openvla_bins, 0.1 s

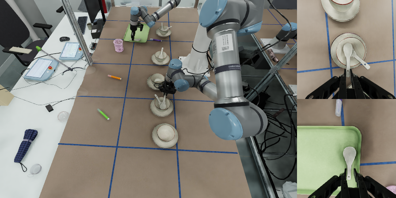R -171 -666 1673, -13 54 83, -14 82 -56, 29. L 129 -38 1149, -10 55 83, -98 -18 -1, 16. Camera 1016, 0 -57 -82

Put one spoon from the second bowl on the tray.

134 131 113 127 123 123 99 127 116 113 129 127 126 0
